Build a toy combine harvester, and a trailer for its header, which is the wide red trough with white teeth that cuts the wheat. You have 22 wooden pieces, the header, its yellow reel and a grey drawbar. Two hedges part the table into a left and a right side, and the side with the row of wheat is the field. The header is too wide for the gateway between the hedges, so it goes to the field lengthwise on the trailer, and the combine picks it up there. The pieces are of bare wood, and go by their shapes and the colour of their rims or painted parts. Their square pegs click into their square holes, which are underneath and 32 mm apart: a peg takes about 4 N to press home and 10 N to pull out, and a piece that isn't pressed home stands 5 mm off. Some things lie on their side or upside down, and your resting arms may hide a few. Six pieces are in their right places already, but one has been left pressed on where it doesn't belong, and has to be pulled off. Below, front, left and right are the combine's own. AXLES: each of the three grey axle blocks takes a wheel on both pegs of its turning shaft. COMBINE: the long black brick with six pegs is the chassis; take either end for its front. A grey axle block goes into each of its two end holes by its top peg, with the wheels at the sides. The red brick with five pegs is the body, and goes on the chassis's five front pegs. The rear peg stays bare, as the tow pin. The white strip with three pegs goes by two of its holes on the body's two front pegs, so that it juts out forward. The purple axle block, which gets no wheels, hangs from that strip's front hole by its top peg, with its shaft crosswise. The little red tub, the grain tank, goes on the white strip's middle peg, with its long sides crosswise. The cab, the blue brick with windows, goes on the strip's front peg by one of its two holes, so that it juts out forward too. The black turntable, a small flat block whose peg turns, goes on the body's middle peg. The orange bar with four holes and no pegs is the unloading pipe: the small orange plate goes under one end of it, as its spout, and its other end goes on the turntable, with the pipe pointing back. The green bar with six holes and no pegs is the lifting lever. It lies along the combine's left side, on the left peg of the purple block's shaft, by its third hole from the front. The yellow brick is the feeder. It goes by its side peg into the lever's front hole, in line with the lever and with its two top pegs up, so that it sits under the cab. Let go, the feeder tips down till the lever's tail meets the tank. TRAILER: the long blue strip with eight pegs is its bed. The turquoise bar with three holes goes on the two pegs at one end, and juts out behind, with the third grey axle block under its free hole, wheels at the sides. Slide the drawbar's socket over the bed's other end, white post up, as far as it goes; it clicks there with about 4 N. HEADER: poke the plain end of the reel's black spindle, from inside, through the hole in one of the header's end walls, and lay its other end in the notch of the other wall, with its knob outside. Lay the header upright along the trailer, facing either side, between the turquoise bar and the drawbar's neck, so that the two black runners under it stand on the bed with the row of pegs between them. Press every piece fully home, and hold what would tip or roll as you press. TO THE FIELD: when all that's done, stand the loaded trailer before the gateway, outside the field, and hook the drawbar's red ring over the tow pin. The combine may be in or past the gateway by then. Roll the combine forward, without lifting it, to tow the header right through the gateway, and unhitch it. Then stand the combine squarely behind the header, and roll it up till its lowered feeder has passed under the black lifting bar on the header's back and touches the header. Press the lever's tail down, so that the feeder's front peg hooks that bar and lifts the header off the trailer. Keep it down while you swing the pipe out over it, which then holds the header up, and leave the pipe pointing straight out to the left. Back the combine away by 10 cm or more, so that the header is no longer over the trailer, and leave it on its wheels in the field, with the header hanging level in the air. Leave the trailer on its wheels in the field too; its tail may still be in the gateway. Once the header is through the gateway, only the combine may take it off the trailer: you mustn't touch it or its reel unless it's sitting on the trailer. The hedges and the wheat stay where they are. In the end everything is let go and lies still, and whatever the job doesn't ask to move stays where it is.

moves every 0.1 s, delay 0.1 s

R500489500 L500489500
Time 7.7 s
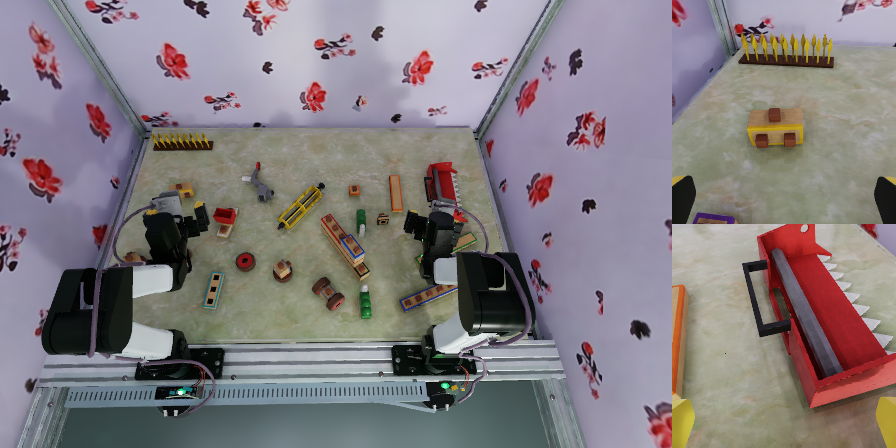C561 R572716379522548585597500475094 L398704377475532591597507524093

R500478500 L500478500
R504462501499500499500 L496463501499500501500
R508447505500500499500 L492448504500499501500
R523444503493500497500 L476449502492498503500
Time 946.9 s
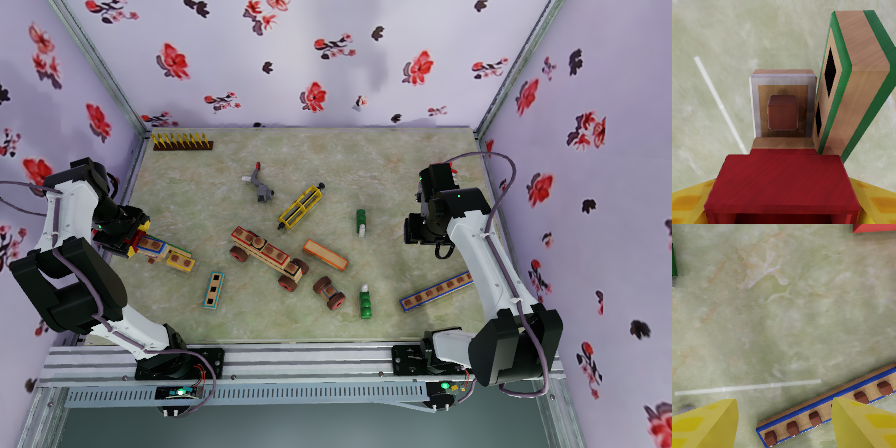C561 R555691349503597524600498497048 L380699349501600499528500596052

L517475495498527499490
L518478496498529499490
L517478498499530499490
L516480498499530499490
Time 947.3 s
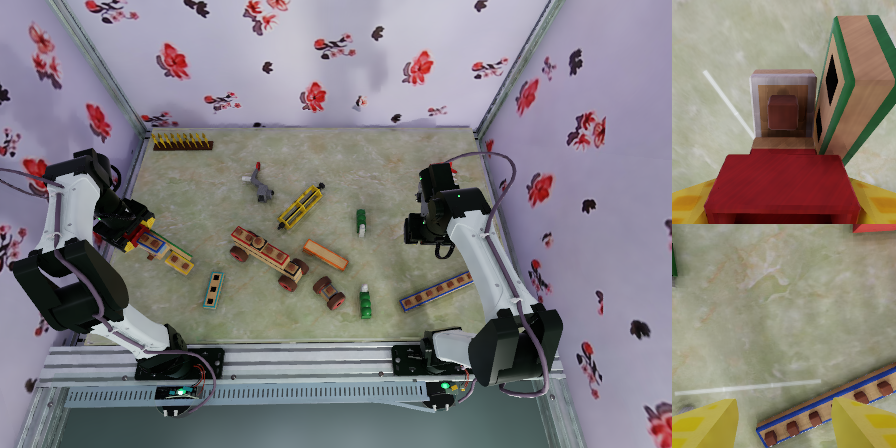C561 R555691349503597524600498497048 L383695350501600499549501587052

L516482498499531499490
L515484498499531499490
L515485498499531499490
L515485498499531499490
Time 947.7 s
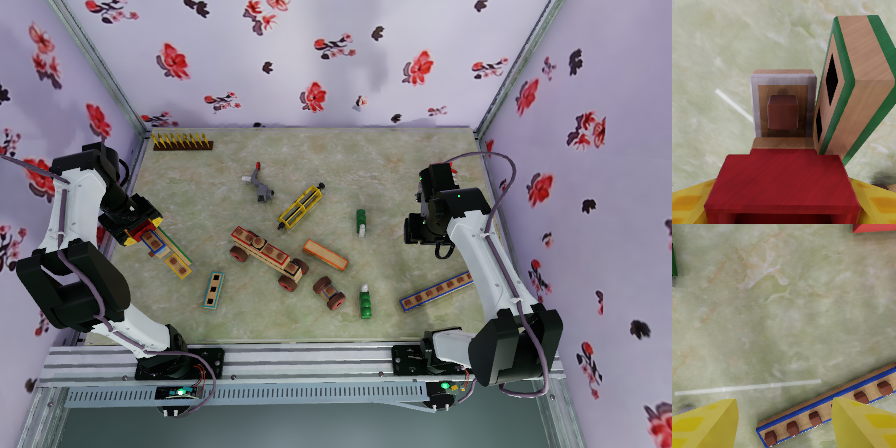C561 R555691349503597524600498497048 L388692352501600499573500568052

L516485499499532500490
L516485499499532500490
L516485498499531500490
L515485498499531499490
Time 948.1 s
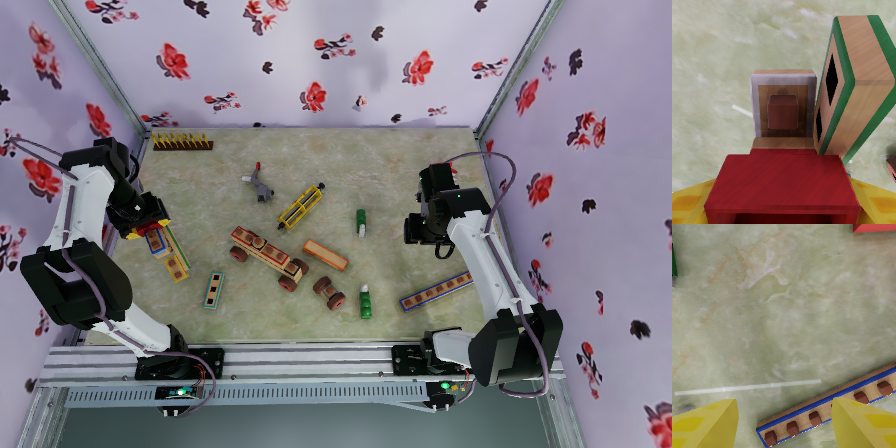C561 R555691349503597524600498497048 L392691354500600499588500548052

L514486497499531499490
L515486498499531499490
L515487497499530499490
L514487497499527499490
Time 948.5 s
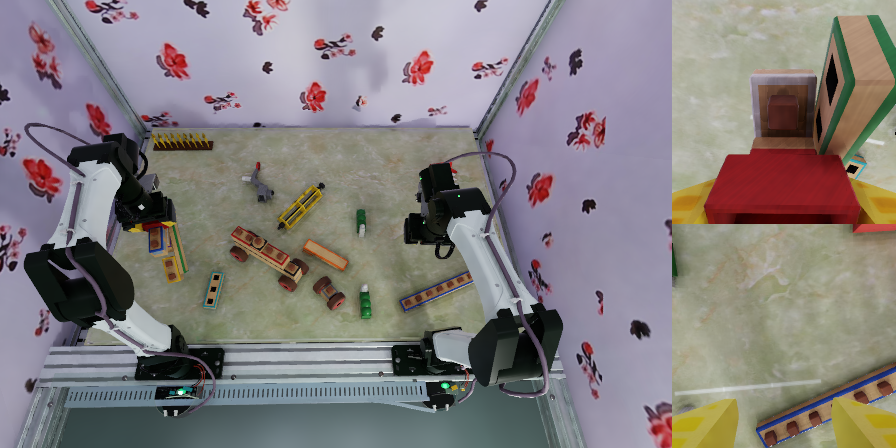C561 R555691349503597524600498497048 L395690355500600499597500522052

L512487496499524499490
L511487495499522500490
L511487495499522500490
L512487495499522500490
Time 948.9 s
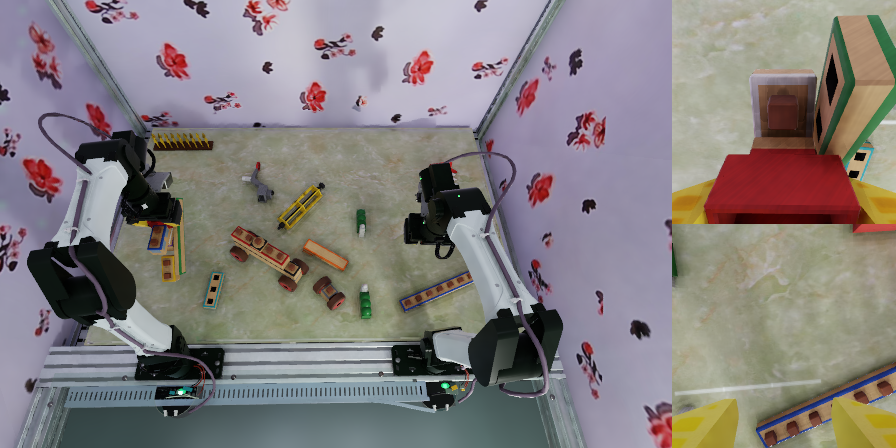C561 R555691349503597524600498497048 L399689356500600499600500499052

L509488495500516499490
L506489494499511499490
L503489494499507499490
L503489494499505499490
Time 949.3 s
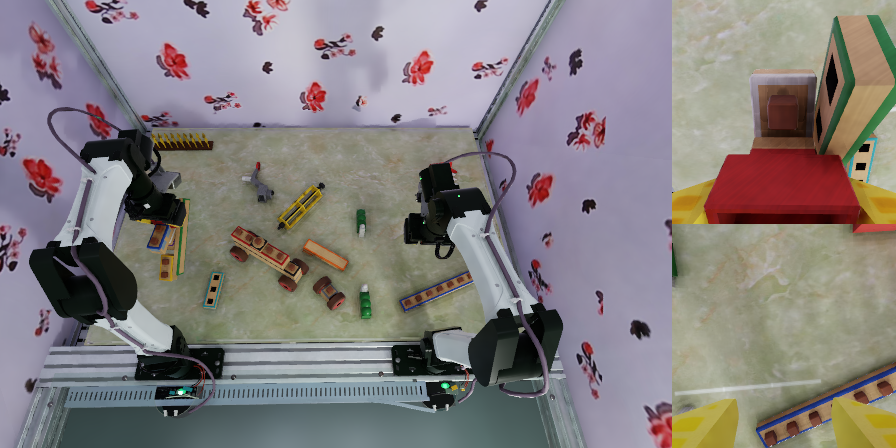C561 R555691349503597524600498497048 L400689356500600499599500488052

L503489494500504499490
L503489493500503499490
L503489493500503499490
L503489493
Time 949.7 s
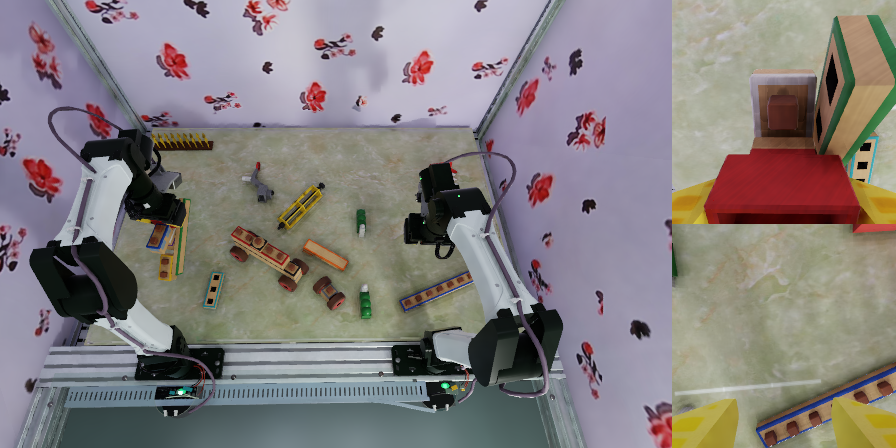C561 R555691349503597524600498497048 L400689356500600499599500487052

L503489493
L503489493
L503489493
L503489494
L502491495
L502493497
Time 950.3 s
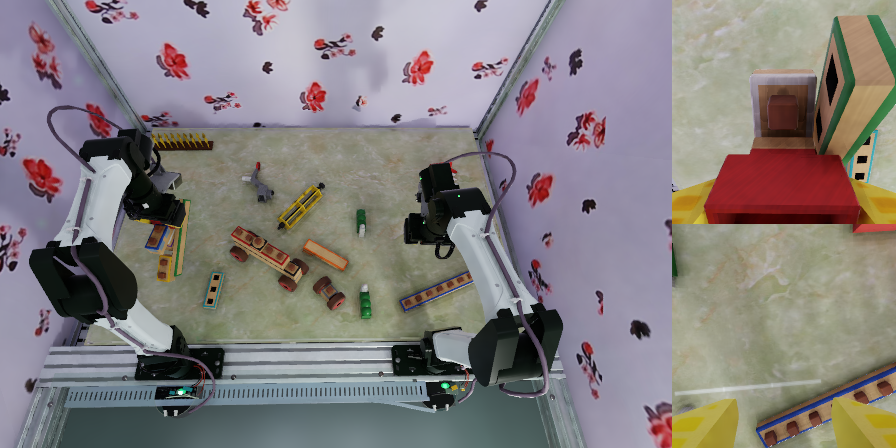C561 R555691349503597524600498497048 L400688355500600498599500485052

L501494497
L501494498
L501494498
L501493498
L501494498
L501494498
L501494498
L501494498
L501494498
L501494498
L506493500502508500490
L510492501502516500490
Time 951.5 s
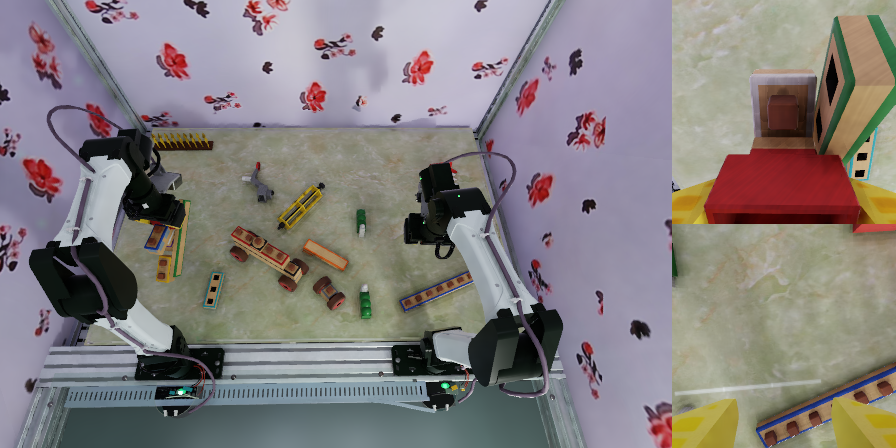C561 R555691349503597524600498497048 L400688355500600498599500484052

L514492502502523500490
L514492502502526500490
L514493502501527500490
L513494502501528500490
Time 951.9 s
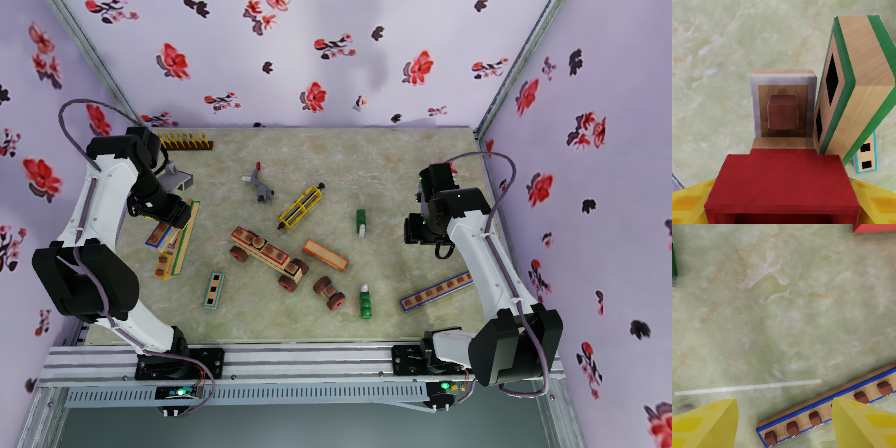C561 R555691349503597524600498497048 L405686356500600499592500460052

L513495502501528500490
L513496501500528500490
L513497501500528500490
L514497502500528500490
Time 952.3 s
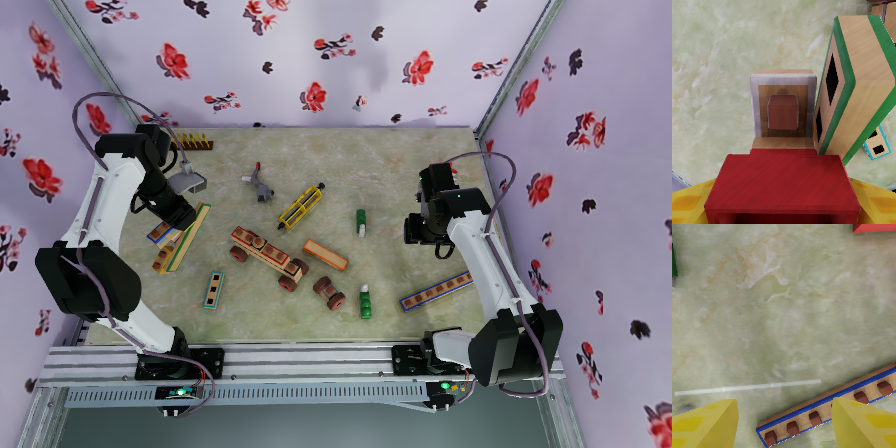C561 R555691349503597524600498497048 L409685356500600500580500439052

L514499502500529500490
L514499502500529501490
L513500502500529501490
L513500502500528501490
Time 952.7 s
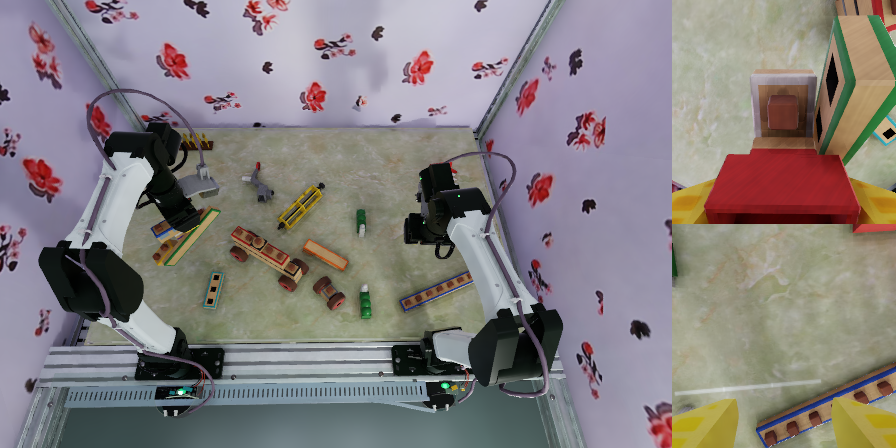C561 R555691349503597524600498497048 L414684356500600501556501417052

L513500502499528501490
L513500502499528501490
L513501502499528501490
L513503501499528501490
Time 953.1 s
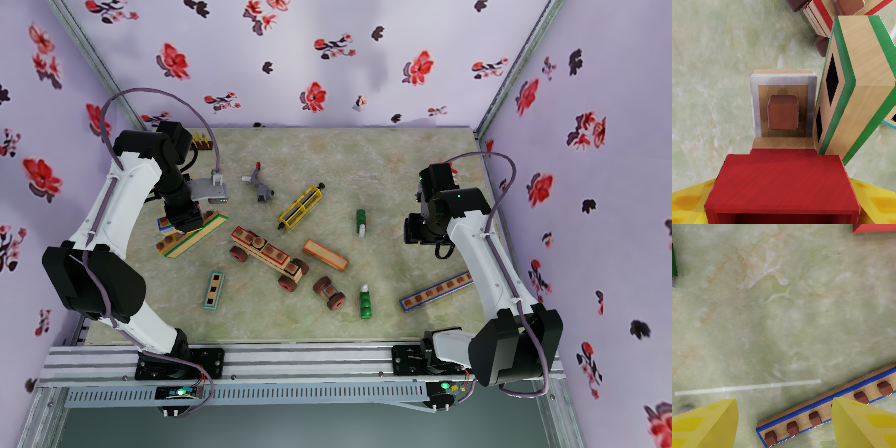C561 R555691349503597524600498497048 L418683357500600502535502406052

L513505501498528501490
L514505502498529501490
L514505502498529501490
L514506502498529501490
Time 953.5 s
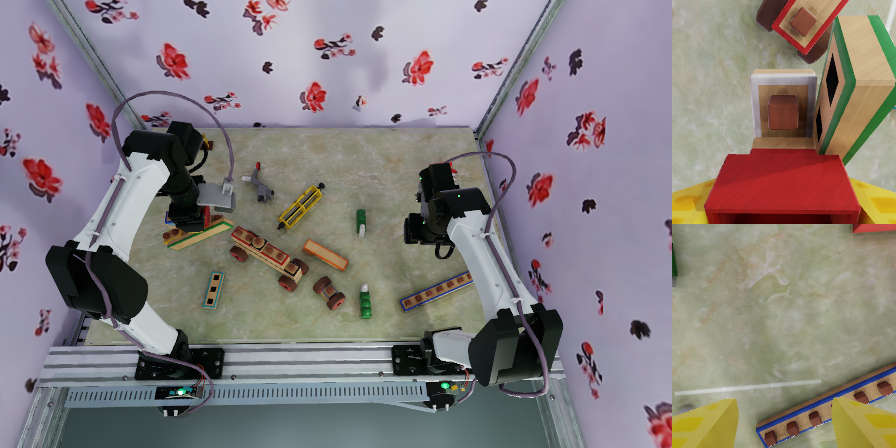C561 R555691349503597524600498497048 L422682357501600503507502400052

L514508502498528501490
L514509502498528502490
L513510502498527502490
L512511502498525502490
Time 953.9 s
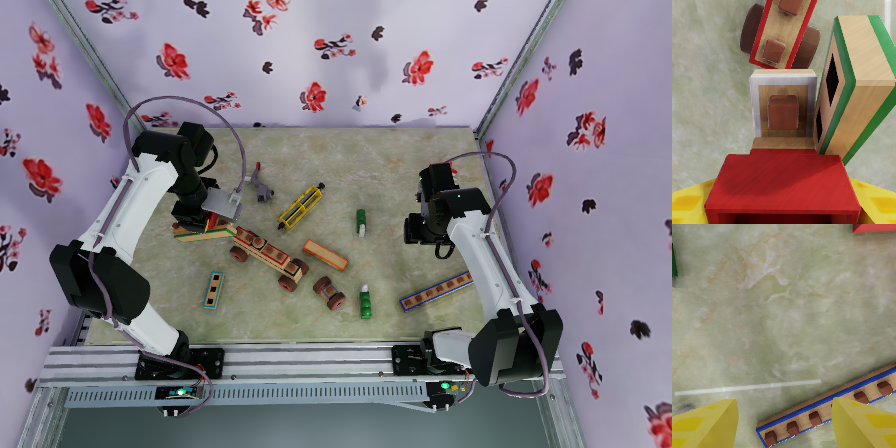C561 R555691349503597524600498497048 L427682356501600503479503402052

L509511503499520501490
L507513504499516501490
L506516504499514501490
L507518504499513501490
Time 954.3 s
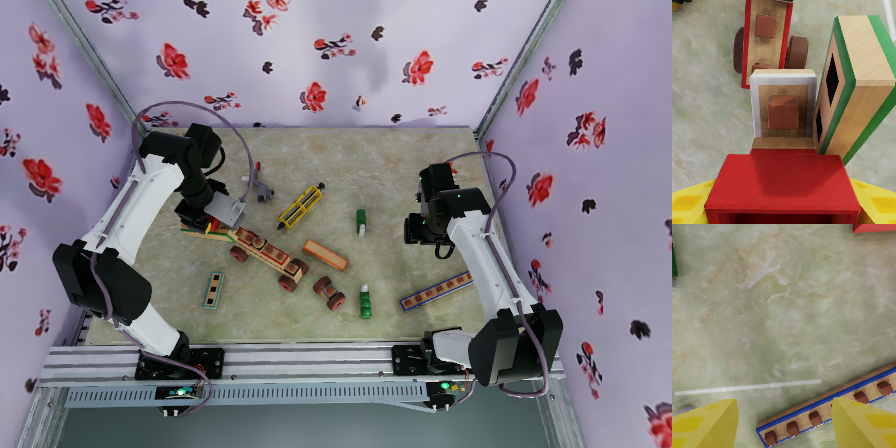C561 R555691349503597524600498497048 L429682356501600503460503408052

L507520504498512502490
L505517504499508502490
L503515505499505501490
L501515504498502501490
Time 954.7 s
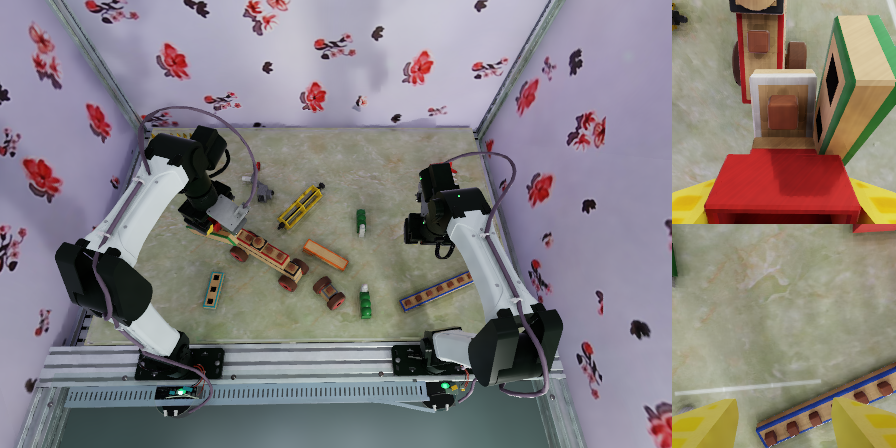C561 R555691349503597524600498497048 L431684356501600503451503413052

L500514504
L500514504
L500514504
L500514504
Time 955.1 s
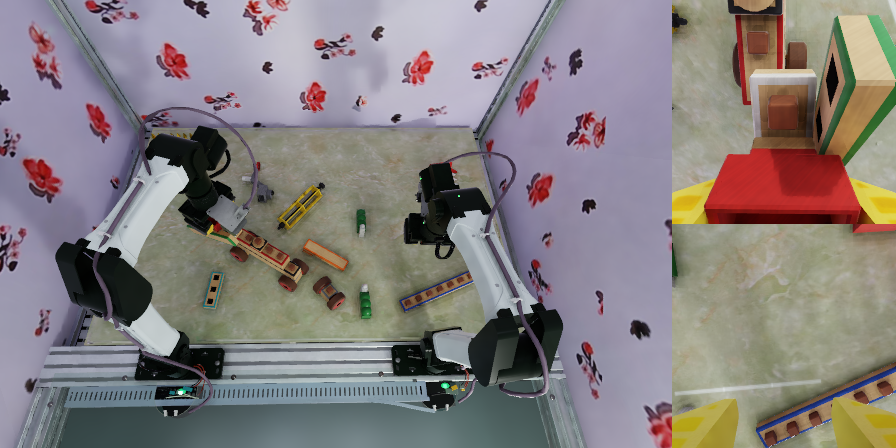C561 R555691349503597524600498497048 L431684356501600503450503414052

L500514504
L500514504
L500512503
L500508502
L500503501
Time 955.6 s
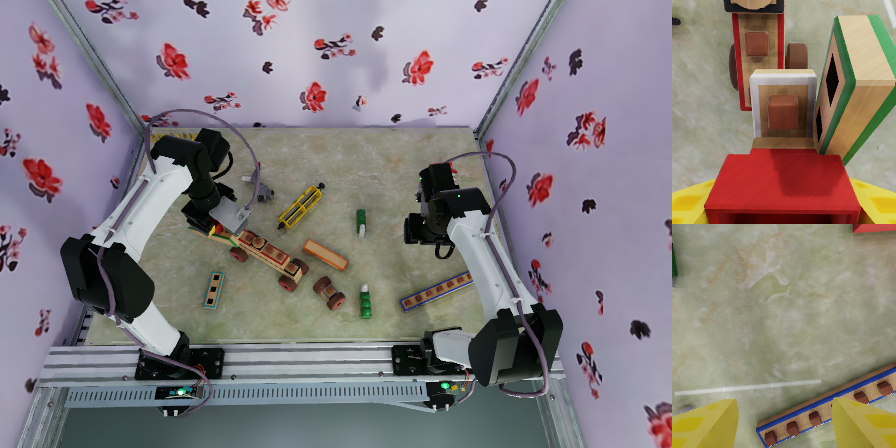C561 R555691349503597524600498497048 L431687357501600501450501414052

hold
hold
hold
hold
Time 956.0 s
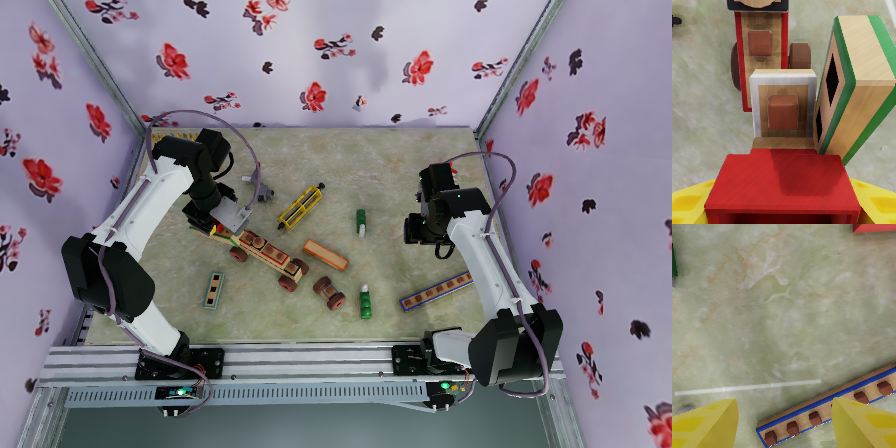C561 R555691349503597524600498497048 L432687357501600501450501414052

L504500499
L509500500500501500490
L509500500
L510500501
L509499502
L510498502501499500490
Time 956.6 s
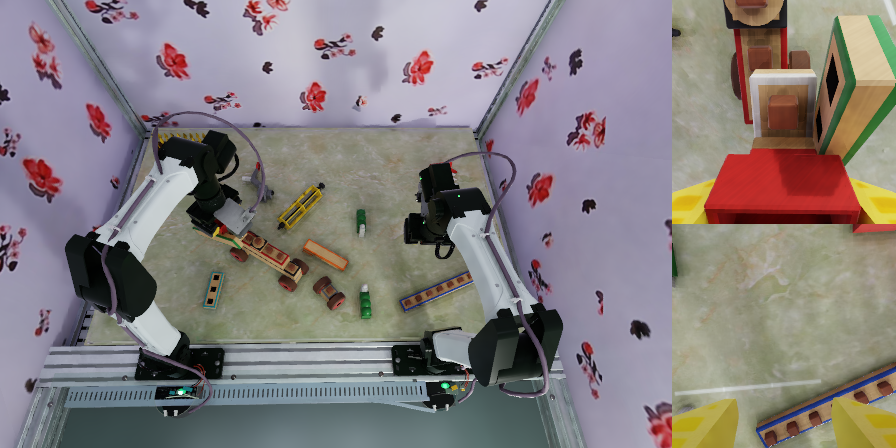C561 R555691349503597524600498497048 L434688356500600500447500415052

L511497503
L509498503
L507499503502498499490
L505498504502497499490
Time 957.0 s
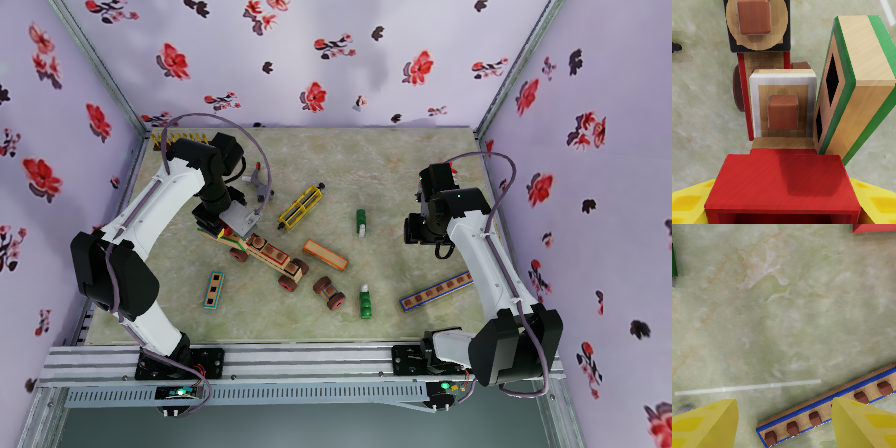C561 R555691349503597524600498497048 L436689356500600499446499416052

L504498503501497499490
L503498502
L502498502
L502497502
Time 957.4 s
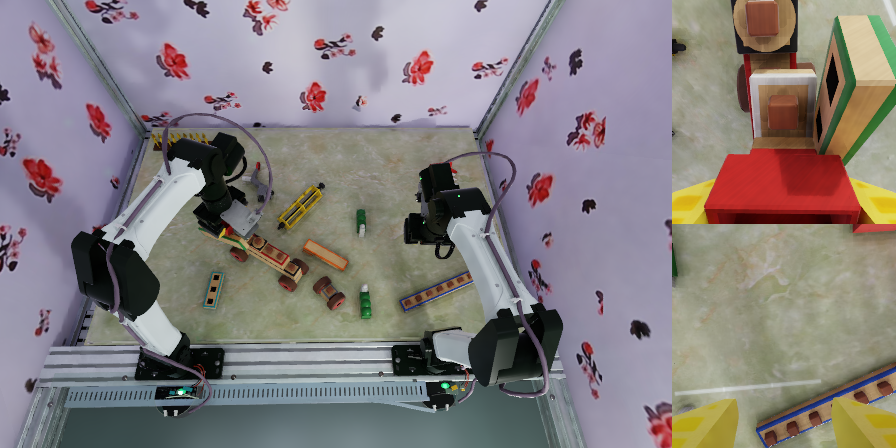C561 R555691349503597524600498497048 L437689356500600500446500416052

L502497502
L502497502
L502497502
L502497502
L502497502
L502497502
L501496502
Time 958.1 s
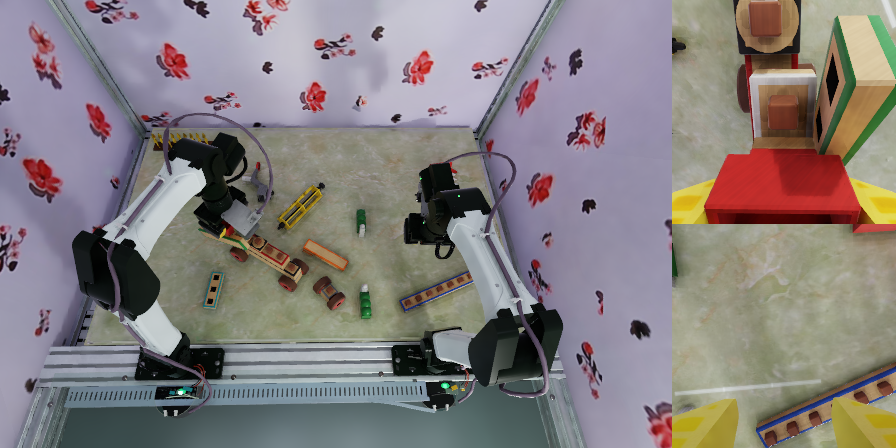C561 R555691349503597524600498497048 L437689356500600500448500415052

L501497502
L500497501
L500498501
L500498501
L500498501
L500498501
L500498501
L500498500
hold
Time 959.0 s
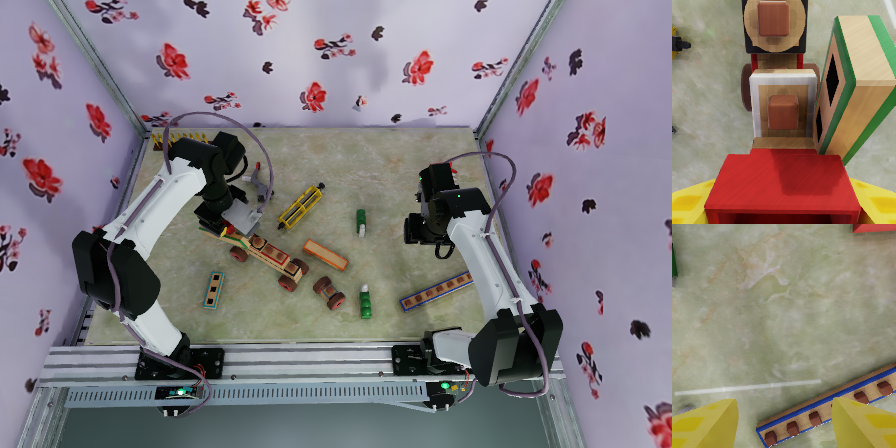C561 R555691349503597524600498497048 L437689357500600501448501415052

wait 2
L501500499
L503501498
L504501498
L505501497
L504501497
L504501497
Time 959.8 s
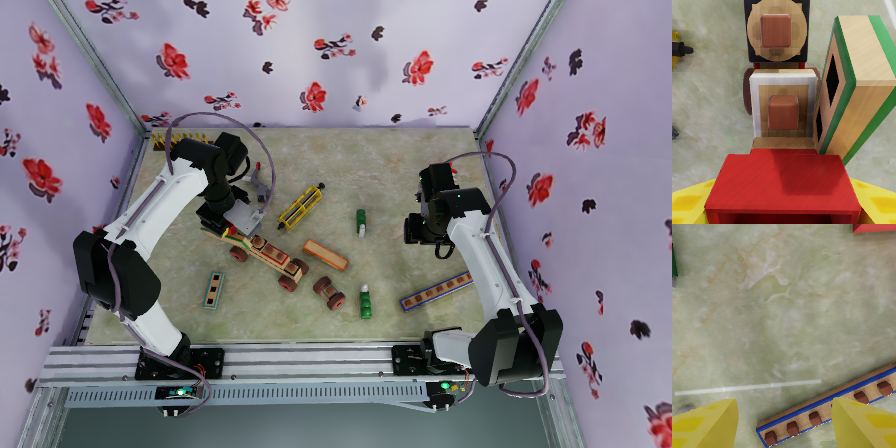C561 R555691349503597524600498497048 L439689356500600501447501415052

L503502497
L502504498
L501506498
L502507498
